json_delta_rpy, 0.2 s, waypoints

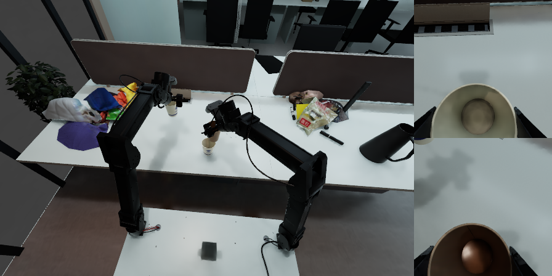R 418 17 205, 57 41 -71, 59 -81 0, 74. L 538 247 235, 69 -1 -72, -3 -100 -1, 73. Camera -118 20 782, 62 3 -78, 8 -100 2

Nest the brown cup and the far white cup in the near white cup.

{"right": {"position": {"x": -6.0, "y": 21.8, "z": -10.2}, "rotation": {"roll": -0.2, "pitch": 0.6, "yaw": 5.5}, "grip": 0.80}, "left": {"rotation": {"roll": 0.0, "pitch": 0.0, "yaw": -0.1}, "grip": 0.79}}
